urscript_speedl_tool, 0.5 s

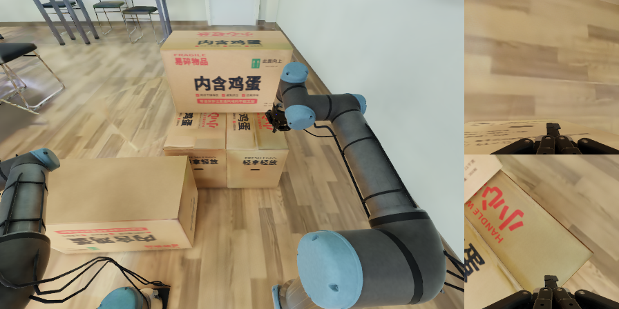R 192 526 639, 2 95 30, 72 19 -67, 0. L -824 644 415, -23 94 24, -4 -26 96, 0. Camera 973, 0 73 68, 100 0 0

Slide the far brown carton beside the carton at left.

speedl(in_tool([-0.006, 0.050, 0.015, -0.07, -0.09, 0.13]), a=5) # right
rq_move(255) # right
speedl(in_tool([-0.058, 0.000, -0.013, 0.00, 0.00, 0.00]), a=5) # left
rq_move(255) # left
